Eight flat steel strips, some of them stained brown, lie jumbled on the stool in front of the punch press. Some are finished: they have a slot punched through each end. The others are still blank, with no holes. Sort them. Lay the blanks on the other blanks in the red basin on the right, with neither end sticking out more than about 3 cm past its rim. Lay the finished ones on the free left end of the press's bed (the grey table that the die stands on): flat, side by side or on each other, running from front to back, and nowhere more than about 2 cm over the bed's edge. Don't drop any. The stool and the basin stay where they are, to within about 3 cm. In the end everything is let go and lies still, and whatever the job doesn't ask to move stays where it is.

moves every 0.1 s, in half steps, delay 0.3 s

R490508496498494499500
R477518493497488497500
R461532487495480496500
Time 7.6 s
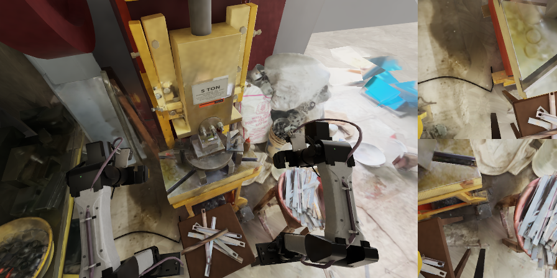C550 R580649344497588547599498511094 L422647327496588548599498511094

R446536482497470495500
R440536477498466493500
R439538476501462493500
R437542474501460493500
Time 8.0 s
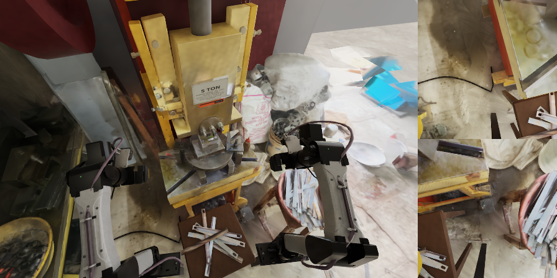C550 R576654343494590542598499517094 L422647327496588548599498511094

R439544473499460492500
R439544473499460492500
R441544473501460490500
R441546473502460491500
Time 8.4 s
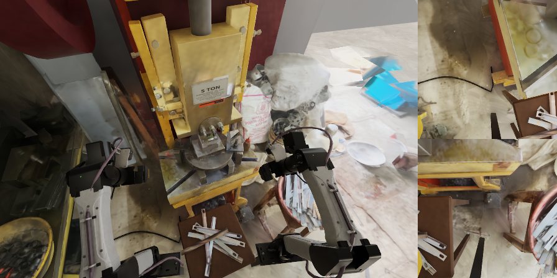C550 R565662339488592537593498537094 L422647327496588548599498511094

R444546473502460491500
R446546471502460491500
R446546471504460493500
R445546468504460493500
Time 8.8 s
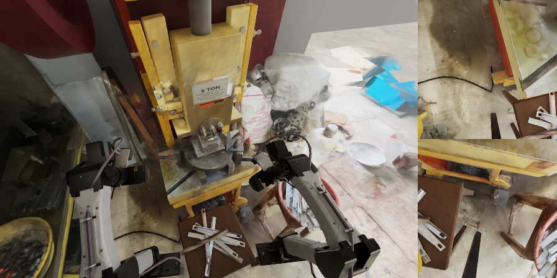C550 R555672335484594531583496556094 L422647327496588548599498511094

R447546467504460493500
R447548467504460493500
R447548467504460495500
R448550462504460495460
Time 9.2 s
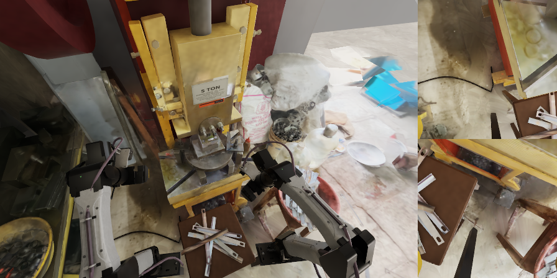C550 R545682330481595526568494573094 L422647327496588548599498511094

R449552461502460494460
R449554461504460493482
R449556461504460493500
R452556458504458493500
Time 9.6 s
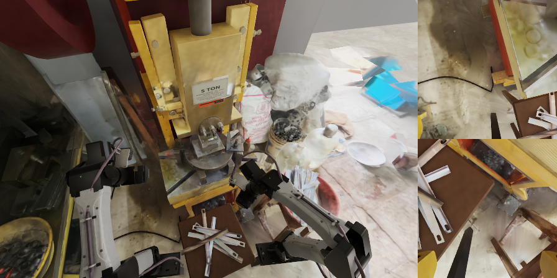C550 R535690324478595522551492586063 L422647327496588548599498511094

R455556458504458493500
R456556456505458494500
R454558455505458494500
R457558452505458494500
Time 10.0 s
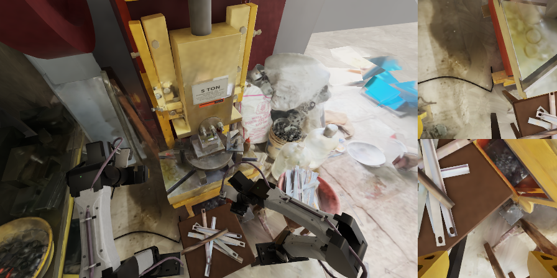C550 R526700317476595518531490595054 L422647327496588548599498511094

R457556452505458494500
R458556450505458494500
R458556450507458495500
R461558450508458494500
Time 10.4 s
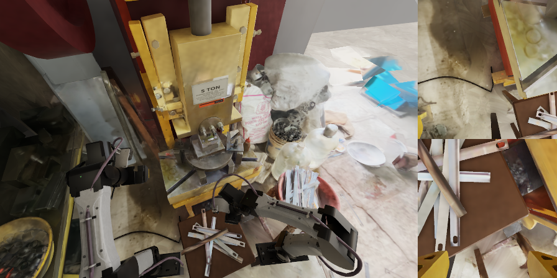C550 R518709310474595515509487599054 L422647327496588548599498511094

R463560451508458494500
R467562453508460497500
R472560457508464497500
R484542467507474495500
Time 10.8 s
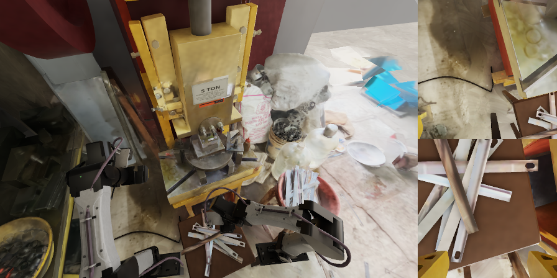C550 R510719302472595512487484598054 L422647327496588548599498511094

R493542481502482491500
R495540490502488491500
R497542492501488490500
R494534492501490493500
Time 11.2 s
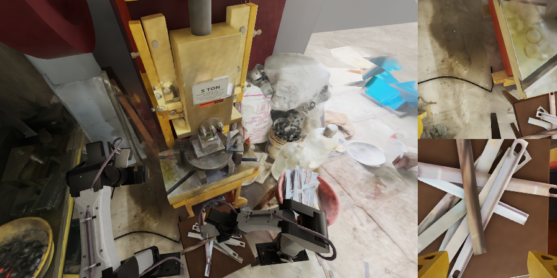C550 R505727295471595509471482594054 L422647327496588548599498511094

R491520495501492496500
R489514498503494497500
R486510501501494498500
R483512501501494498500
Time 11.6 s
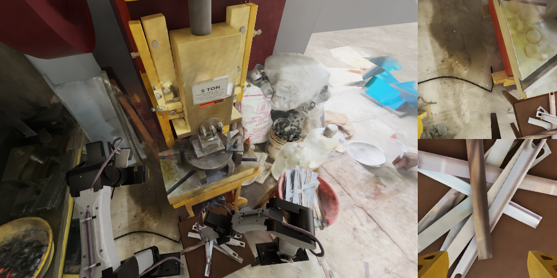C550 R506734294477597507466485593054 L422647327496588548599498511094

R479510503501494498500
R475508505
R475506505502496501500
R476502503
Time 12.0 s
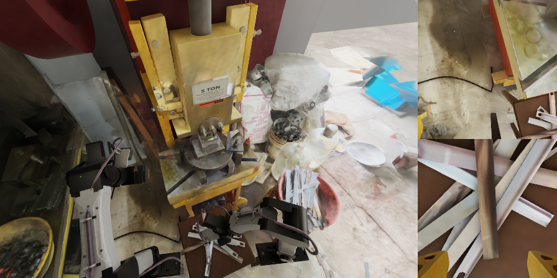C550 R507738294482598506465488593054 L422647327496588548599498511094

R476496503
R476492503502496504500
R476492503503496505500
R478492504503496505500
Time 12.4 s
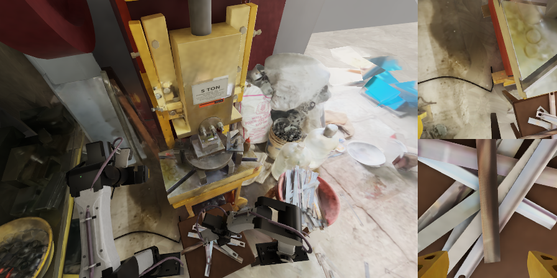C550 R507740294484599505464489593054 L422647327496588548599498511094

R480494501502496504500
R482494503
R489496501
R494498500
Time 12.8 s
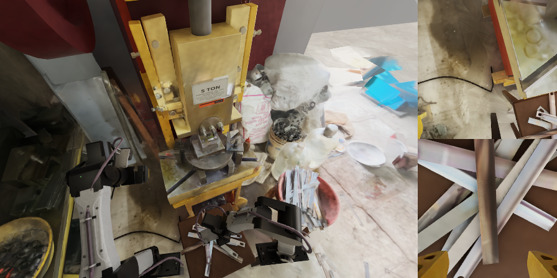C550 R506740294483598506464489593054 L422647327496588548599498511094

hold
hold
hold
hold
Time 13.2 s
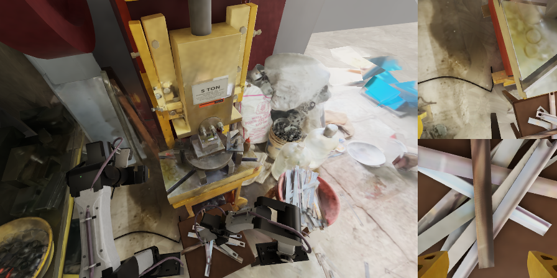C550 R504739294482598506463488592054 L422647327496588548599498511094

R500530503498498490500
R502560504496498480500
R506560502496498480500
R507562504496500480500
R500564506496500483500
R502562504496500483500
R509550502496500486500
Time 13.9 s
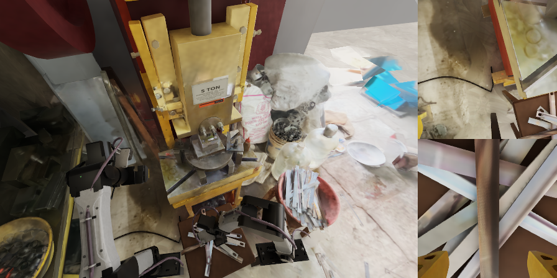C550 R504748294491600503461493592054 L422647327496588548599498511094

R506524502498500493500
R505510504
R505502504
R505502504
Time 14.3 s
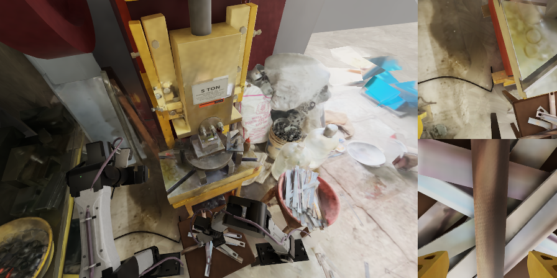C550 R504758294500600501460499592054 L422647327496588548599498511094

R506506502
R507512504498502496500
R506514502
R506514502
R506514502498502496500
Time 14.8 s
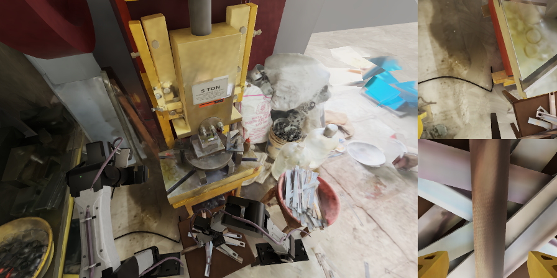C550 R504758294500600501459499591054 L422647327496588548599498511094

R505514504
R504512501
R504512501
R506512502500502497460
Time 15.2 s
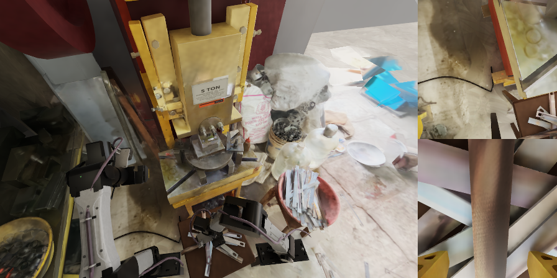C550 R504760294502600501459500591054 L422647327496588548599498511094

R506512502500502497460
R514512491494502495468
R519512485490502494479
R517512486491502495479
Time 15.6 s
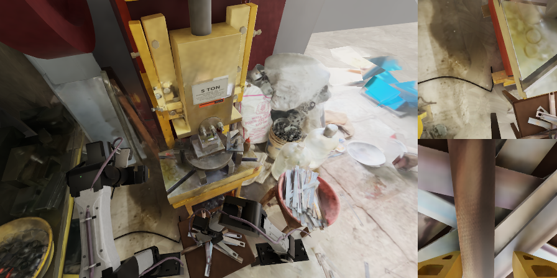C550 R503760297501600504459496591028 L422647327496588548599498511094

R515512486491502495479
R516498485491502495490
R515486486491502495490
R515462486491502498490
R511440488493502499490
R498410496498502506490
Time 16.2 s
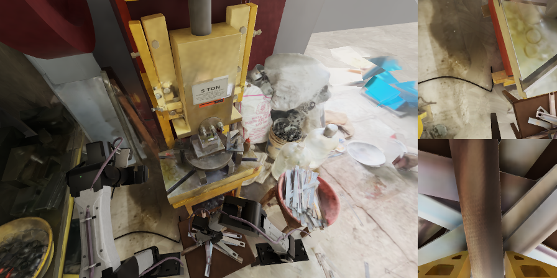C550 R503760297501600504459497591022 L422647327496588548599498511094

R485388505502502513490
R481392507505502515490
R485404508505502515490
R488436508505502512490
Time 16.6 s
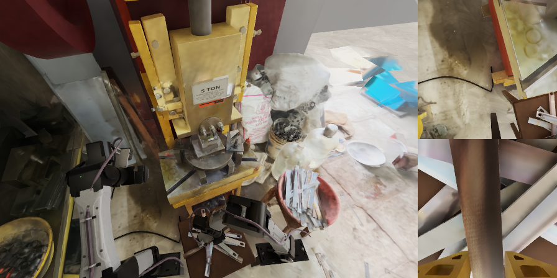C550 R507753294507600499460504591022 L422647327496588548599498511094

R489458506504502511490
R492474506503502508490
R493476505503502505490
R495476506503502505490
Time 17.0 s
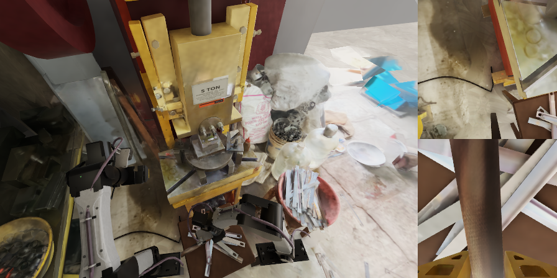C550 R505742294503600500459501591022 L422647327496588548599498511094

R493476505503502508490
R492478506503502508490
R499486504
R507498501
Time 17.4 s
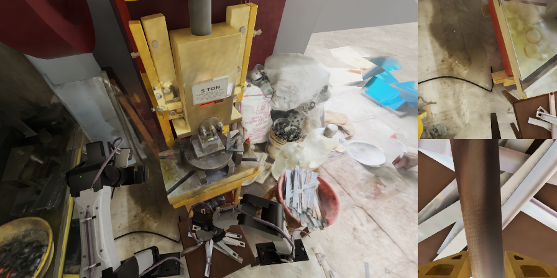C550 R505741294502600500459501591022 L422647327496588548599498511094

R507502501
R504502501
hold
hold
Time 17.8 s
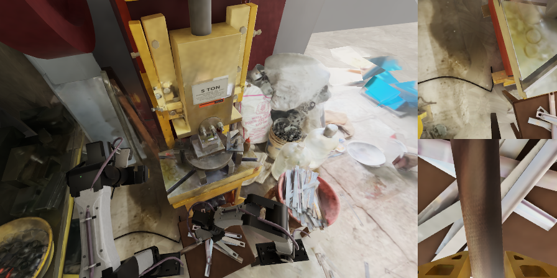C550 R504739295499600501459499591022 L422647327496588548599498511094

R516500509500506497490
R532500518500512497490
R554500529500522494490
R566500537500528494490
R573500538498534493490
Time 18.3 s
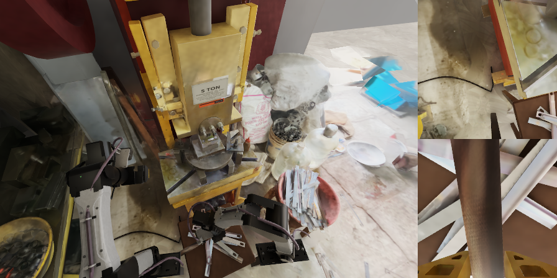C550 R506739295500600501460499592022 L422647327496588548599498511094

R576500537498536493490
R577502533498536493490
R580502530498538493490
R581502526497538492490
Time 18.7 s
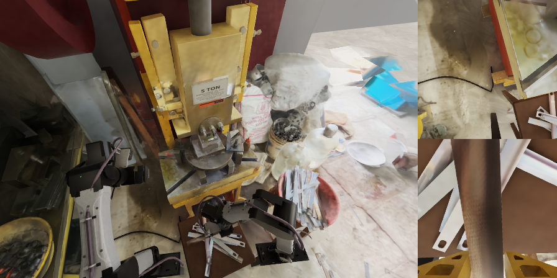C550 R517739300504600499475502597022 L422647327496588548599498511094

R581502526497540492490
R582502521497542492490 L510510501499506502500
R583502517497542495490 L520518499496510502500
R586502514497544495490 L537534498495520503500
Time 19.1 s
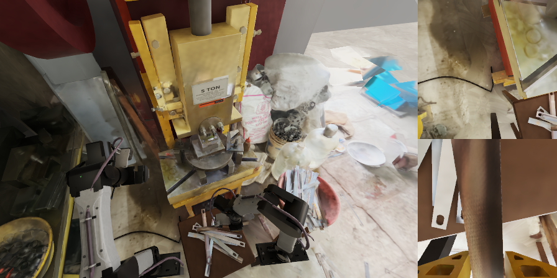C550 R531739305507600496497504600022 L422647327496588548599498511094

R584504513497544495490 L548538497496528505500
R583504511495546496490 L556544493496534507500
R584504510495546496490 L560546492495538509500
R584504507497546497490 L560550492496540510500
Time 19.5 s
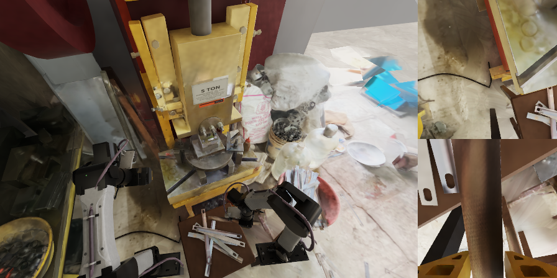C550 R545739307509599492523506597022 L425652327499590544600498506094

R584504507496544499490 L560550492496540510500
R583504509497544500490 L557552489496540510500
R583504511499542502490 L556550491496540510500
R582506513499540502490 L555552489498538511500
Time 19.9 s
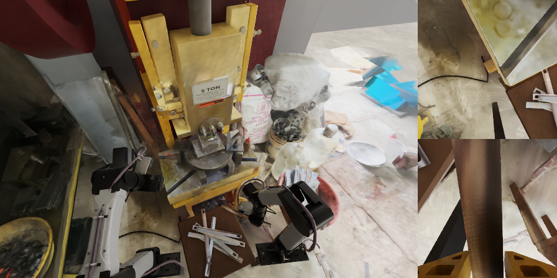C550 R560739309507599487551508586022 L436662326506592540599499486094

R582506516500540503490 L555552489498540511500
R582508519502538501490 L554552486499540510500
R582510524502538501490 L554552486499540510500
R582512534503536500490 L554554484501540511500
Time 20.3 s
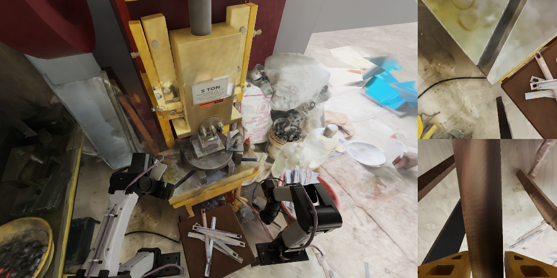C550 R574740310502599485574509567022 L446672325511593534594501466094

R581510544504536498490 L554554484502540510500
R583512548505536497490 L551552481502540510500
R583514548505536497490 L551552481502540510500
R583516548505536497490 L552552479502540510460
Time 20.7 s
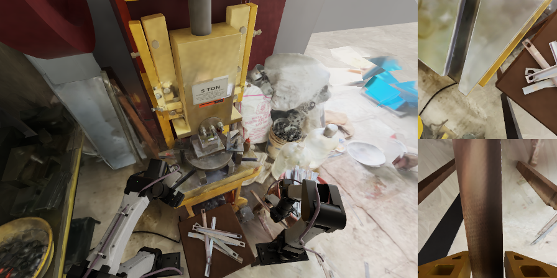C550 R587740312497599486589509545022 L456682323515595529585503447094

R581518550504538495490 L551556478502542510460
R580520554505538494490 L549560477501542511466
R580522554505540494490 L551562475501542511483
R580522554505540494490 L551562472502542510492
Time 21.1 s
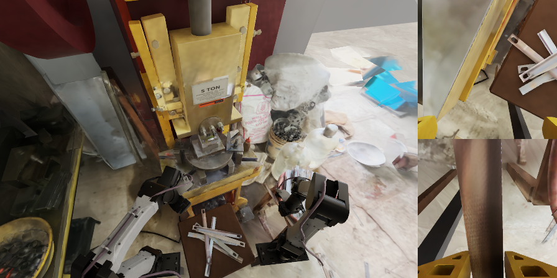C550 R600742319496599490597507525022 L465692320517595526572506431064

R579526556502540494490 L551560472502542510500
R576528556502540494490 L548560470502542510500
R576532556502540494490 L548560470502542510500
R573536553504538495490 L546562469505542510500
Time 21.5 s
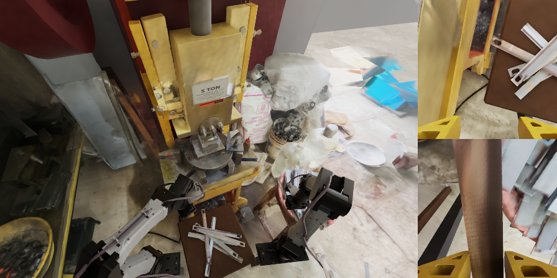C550 R612744327497600494600503505021 L474702316520595523555509417039

R573538553504538495490 L547562467505544510500
R566544549503534497490 L544562464505544510500
R564548548503532497490 L544562464505544510500
R549548538503526497490 L543562463506542508500
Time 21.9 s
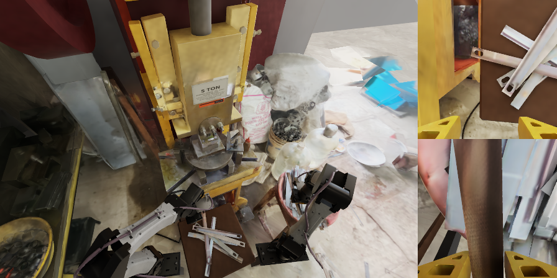C550 R623747336499600497599501486021 L483712311522596520535511407039

R539546529501522498490 L543562463506542508500
R527542518501516498490 L537564463506540508500
R524540515501510498490 L535566466508540509500
R518534507498508499490 L520572475501530514500
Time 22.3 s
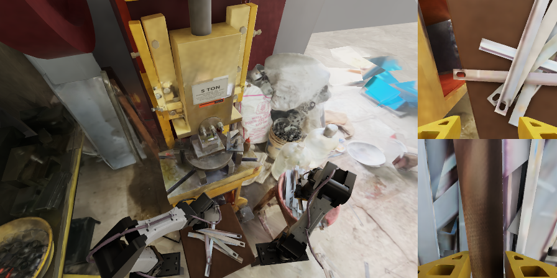C550 R631753343500600498596499472021 L492722306524596517513514402039

R516532506 L507576482496522520500
R516526506500504500518 L499568492493514520500
R514522505500502500518 L506554500494510516500
R514520505501502498514 L519522511500508506500
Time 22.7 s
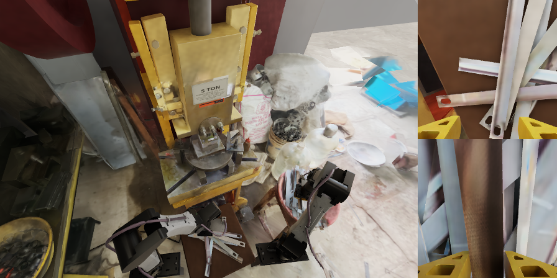C550 R633756344501600499594499467021 L497734301522597513495515401039

R513520503 L524504513503508500500
R510508501 L522494511505506497500
R507494498 L518494510505506497500
R501470490501502498500 L516496509504506498500
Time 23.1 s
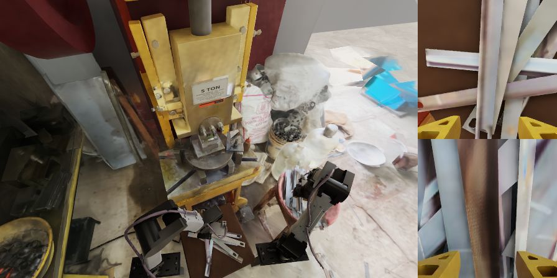C550 R633757345501600499594499466038 L495743299512599507491508401039

R496448486 L516496509504504498500
R490434481505502494500 L515496508
R490436481509500492500 L507498504
R489452477507500492500 L503498503
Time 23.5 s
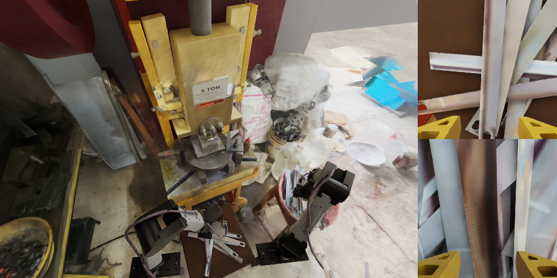C550 R633756344501600499594499466038 L496743299513599507489509401039

R487464478504500495500
R495476485
R496480489504500495500
R496482489504500495500
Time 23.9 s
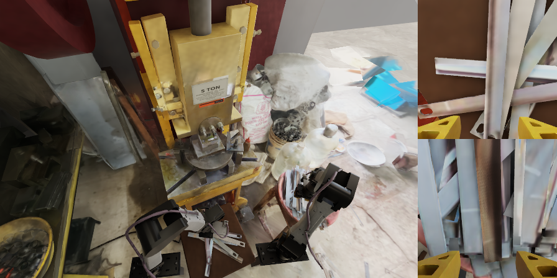C550 R630747341503600502594498466038 L497743300514599509488510401039

R496482489504500495500
R498480490504500495500
R498480490504500495500
R498482490505500494500
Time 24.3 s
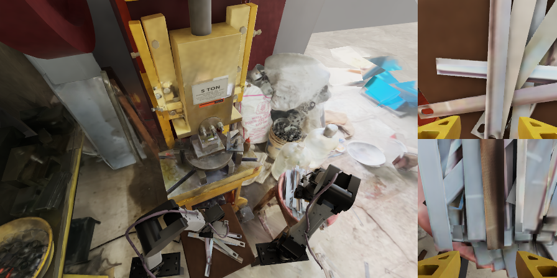C550 R629744339504600502594497466038 L497743300514599509488510401039

R498484493504500495500
R501488496
R503492497
R503496497
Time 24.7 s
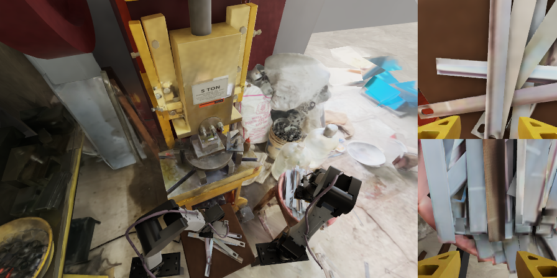C550 R628742337505600504594497466038 L497743300514599509488510401039

R503494497
R503496497
R503496497
R503496497
R501496498
hold
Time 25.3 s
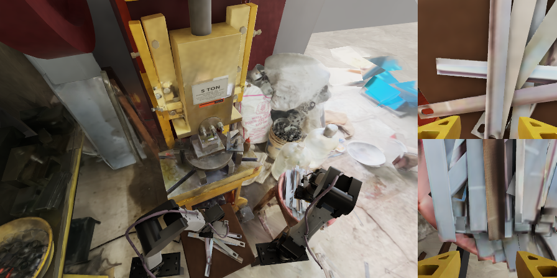C550 R628741337505600505594496466038 L497743300514599509488510401039

hold
hold
hold
L502528501496504507500
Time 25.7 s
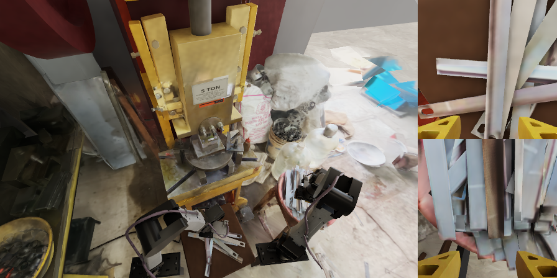C550 R628741337506600505594496466038 L497743300514599509488510401039

L502558504490506515500
L497576503487506521500
L496576502487506518500
L496558502491504513500
L496542502494502510500
L496522502496502505500
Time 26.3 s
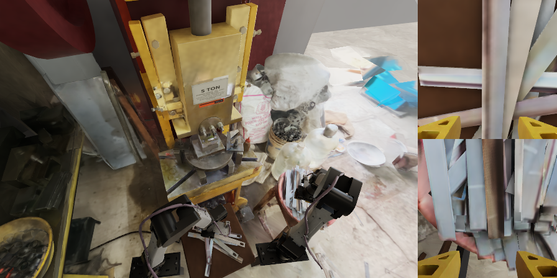C550 R628741337506600505594496466038 L498752301506600503486504401039

L496510502
L494504500
L494504500
L493508502
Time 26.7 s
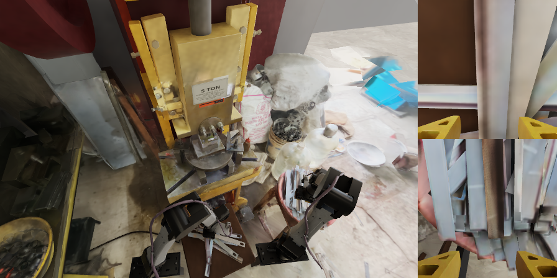C550 R628741337506600505594496466038 L498758301501600500485500401039

L493514499499500504500
L496516499
L499514502497500503500
L497514503
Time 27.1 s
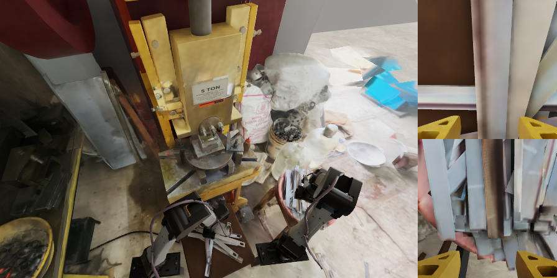C550 R628741337506600505594496466038 L498759301500600499484499401039

L500516503
L499516502
L499516502
L499514502499500502462
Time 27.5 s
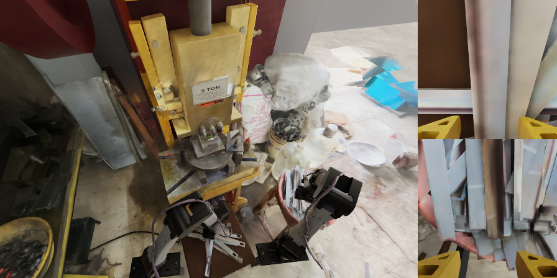C550 R628741337506600505594496466038 L497760300498600498484498401039

L499514502499500502462
L501514511504500501481
L501514511504498501481
L501514511504498501481
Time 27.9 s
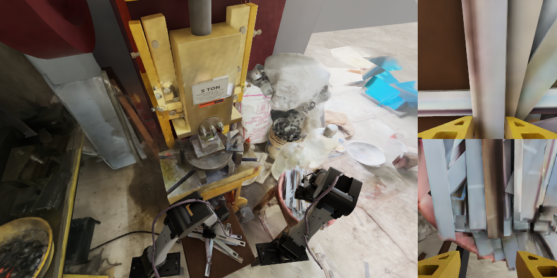C550 R628741337506600505594496466038 L497760299498600495483495402020

L501502511
L501488511
L502466513
L502442513
L507414514507500498490
L515396519509500492490
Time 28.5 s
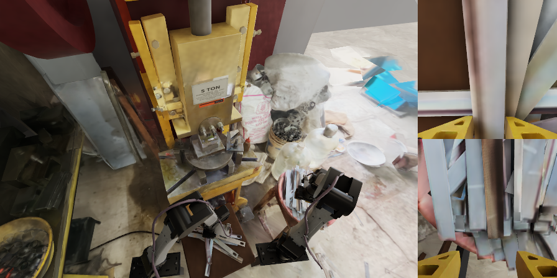C550 R628741337506600505594496466038 L497760299498600495484494402020

L518400519509498489490
L520410517509498489490
L514442512507500492490
L512466511505498491490
